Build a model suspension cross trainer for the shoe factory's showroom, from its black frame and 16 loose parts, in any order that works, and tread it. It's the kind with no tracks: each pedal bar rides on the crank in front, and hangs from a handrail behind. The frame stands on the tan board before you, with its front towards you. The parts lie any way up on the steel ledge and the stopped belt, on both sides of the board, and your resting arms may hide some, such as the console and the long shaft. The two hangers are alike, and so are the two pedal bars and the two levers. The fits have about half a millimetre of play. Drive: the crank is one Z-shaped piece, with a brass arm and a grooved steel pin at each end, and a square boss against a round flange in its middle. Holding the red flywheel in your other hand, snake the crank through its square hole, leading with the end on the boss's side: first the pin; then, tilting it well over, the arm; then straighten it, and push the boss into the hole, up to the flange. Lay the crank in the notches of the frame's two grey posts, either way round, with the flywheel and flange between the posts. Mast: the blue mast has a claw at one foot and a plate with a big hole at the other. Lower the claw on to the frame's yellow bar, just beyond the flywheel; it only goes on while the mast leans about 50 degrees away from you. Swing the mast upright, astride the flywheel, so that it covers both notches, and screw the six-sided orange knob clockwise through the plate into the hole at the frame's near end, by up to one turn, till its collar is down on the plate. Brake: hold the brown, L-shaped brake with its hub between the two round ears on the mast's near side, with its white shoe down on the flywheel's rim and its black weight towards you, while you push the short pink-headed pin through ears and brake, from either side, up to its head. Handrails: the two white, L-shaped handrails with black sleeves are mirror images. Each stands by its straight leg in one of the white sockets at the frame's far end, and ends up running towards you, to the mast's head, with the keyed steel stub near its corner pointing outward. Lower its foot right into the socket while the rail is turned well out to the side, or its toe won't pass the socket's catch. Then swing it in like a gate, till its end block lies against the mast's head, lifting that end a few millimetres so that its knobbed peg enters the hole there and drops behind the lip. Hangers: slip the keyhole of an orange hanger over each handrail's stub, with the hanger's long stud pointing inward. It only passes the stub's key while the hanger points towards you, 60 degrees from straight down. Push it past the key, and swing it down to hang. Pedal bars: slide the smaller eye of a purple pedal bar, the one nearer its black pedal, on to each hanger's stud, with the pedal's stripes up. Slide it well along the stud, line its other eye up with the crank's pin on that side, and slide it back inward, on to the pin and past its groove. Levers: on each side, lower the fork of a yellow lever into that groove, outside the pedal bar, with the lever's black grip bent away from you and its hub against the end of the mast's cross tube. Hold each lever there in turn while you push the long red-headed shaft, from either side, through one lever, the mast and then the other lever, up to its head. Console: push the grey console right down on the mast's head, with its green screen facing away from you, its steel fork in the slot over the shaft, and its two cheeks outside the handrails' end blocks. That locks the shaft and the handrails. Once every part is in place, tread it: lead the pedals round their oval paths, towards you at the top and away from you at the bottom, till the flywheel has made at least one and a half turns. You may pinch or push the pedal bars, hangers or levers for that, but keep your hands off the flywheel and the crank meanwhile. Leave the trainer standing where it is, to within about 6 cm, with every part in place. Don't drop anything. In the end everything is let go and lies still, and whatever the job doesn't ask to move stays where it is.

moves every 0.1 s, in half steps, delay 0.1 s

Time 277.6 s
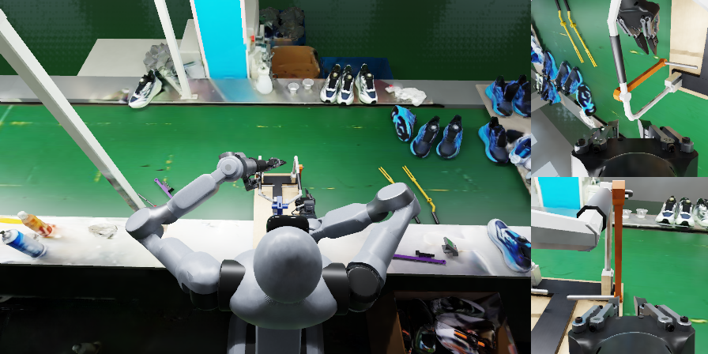C557 R535807434495542591600497507021e609719365 L517761434567555550432573511029e389739350

R557502456486488484500 L539526443494488501500
R557500458486488484500 L541526440494488501500
R559502456484488482500 L538528465496490501500
R559500458484488484500 L538530481
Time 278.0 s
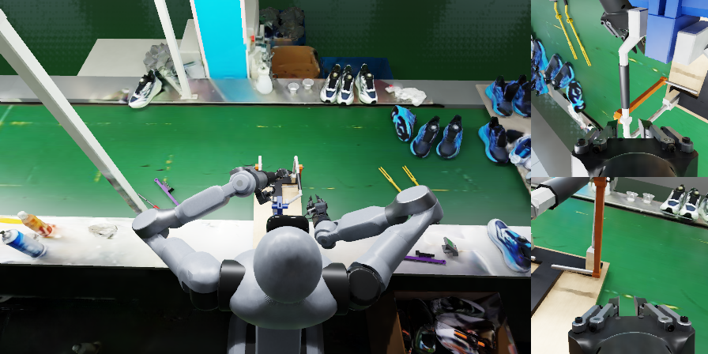C557 R547809425493552585597485517021e620709356 L523766425561557555431573501029e392743352

R559500458486488484500 L532532496498496500500
R561500458486490484500 L518522498e521524507
R559500458486488484500 L507510495e510514501
R559498460488488483500
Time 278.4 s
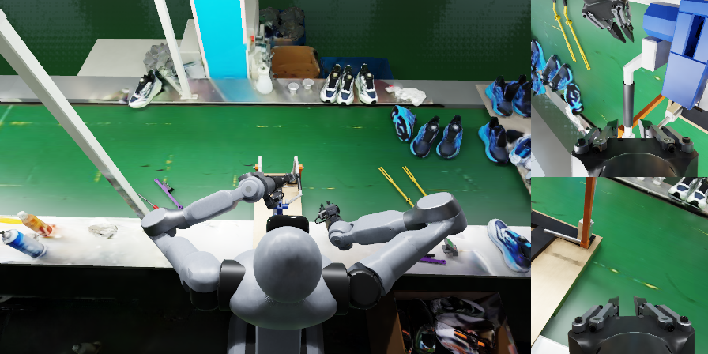C557 R559810416492562578593476528021e629700344 L529770423560557556431573499029e397747354

R559500458486490484500
R557500458486490484500e538480417
R559498460486488484500e537486409
R559500458486490486500
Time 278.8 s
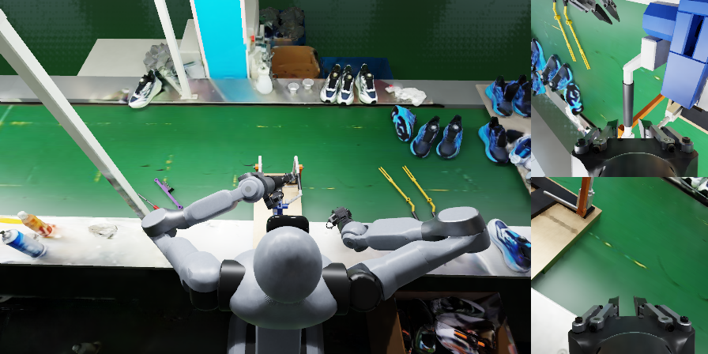C557 R571811407494571570586468540021e636694328 L529770424560557556431573499030e397747354

R559498460486490484500
R559500458486488484500
R560498462488488485500
R561500460486490484500
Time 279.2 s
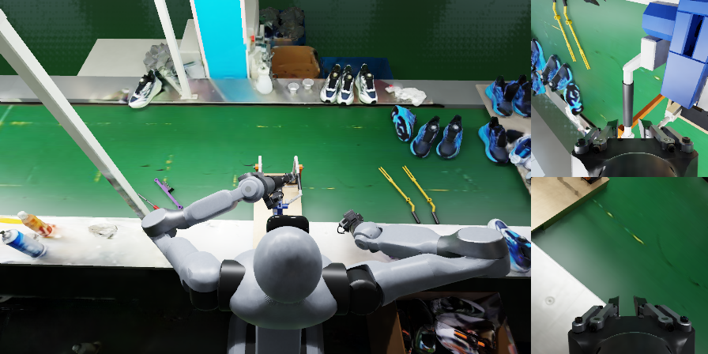C557 R583812397497579561577463551021e640690313 L529770424560557556431573499030e397747354

R561500460486490482500
R563500460486488482500
R563502458486488484500
R565500459486490482500
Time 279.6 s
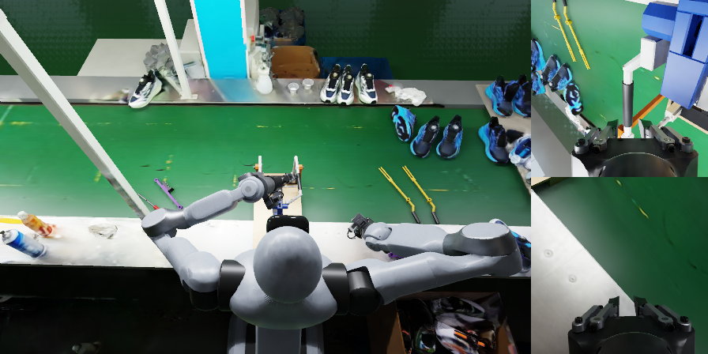C557 R593813389501584554569461561021e636678310 L529770424560558556431573499030e397747354

R567500457486490482500
R565500459486488482500
R567502459486490482500
R565500459486490482500
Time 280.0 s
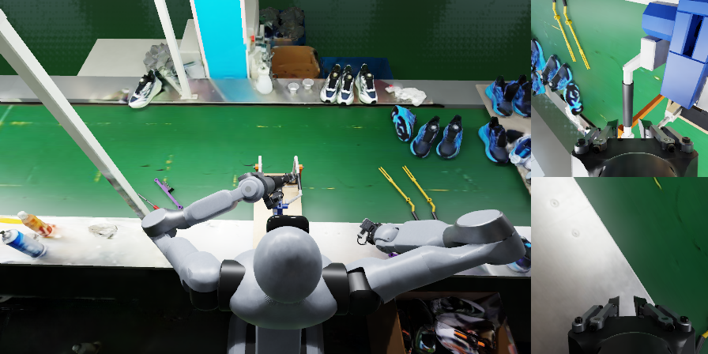C557 R607814379509590544557460572021e628665314 L529770424560558556431573499030e397747354

R565500457486488482500
R565500459486488482500e479474507
R567504455484490482500e483482508
R565502457486490484500
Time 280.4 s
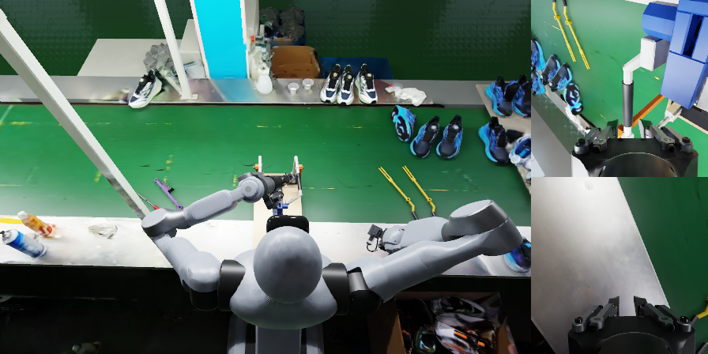C557 R618814371516592536546461580021e623659317 L529770424560558556431573499030e397747354

R567500457486490482500
R567502453484490482500
R565502455484488482500
R561502460486490484500
